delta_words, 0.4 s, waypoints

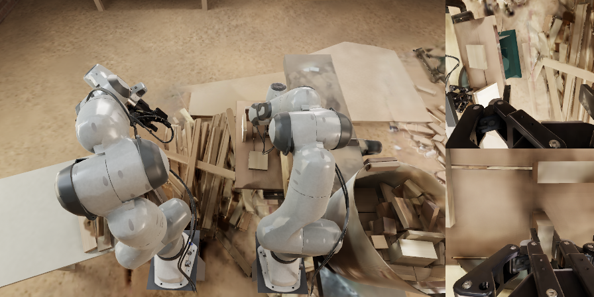R 224 1085 747, 1 100 -1, 3 1 100, 16. L -277 828 600, 52 85 -9, -84 53 16, 80. Camera 1127, -2 86 51, 100 2 0

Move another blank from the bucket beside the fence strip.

R right 0 ccw 1 open 22 L right 0 tipaway 0 open 1
